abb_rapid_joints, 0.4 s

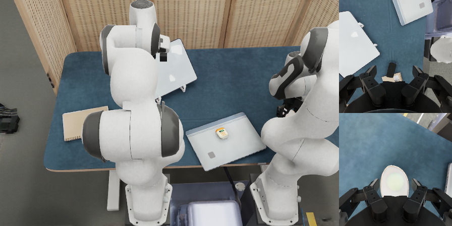R joints -35 4 17 -157 -25 149 109, 320 -372 57, -22 -14 -97, -52 86 0, 74. L joints 0 -40 1 -153 1 112 46, 326 252 312, -3 0 -100, -100 2 3, 85. Camera -523 176 1251, 59 -1 -81, -1 -100 0
T_ROB_R: MoveAbsJ [-34.9,4.3,17.0,-157.4,-25.1,149.3,108.6], vmax, fine, tool0;
T_ROB_R: g_MoveTo 74.4;
T_ROB_L: MoveAbsJ [-0.5,-39.8,1.0,-153.3,0.7,111.7,46.1], vmax, fine, tool0;
T_ROB_L: g_MoveTo 84.9;

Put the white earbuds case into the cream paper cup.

T_ROB_R: MoveAbsJ [-34.7,3.0,17.2,-157.6,-23.5,148.4,107.4], vmax, fine, tool0;
T_ROB_R: g_MoveTo 82.1;
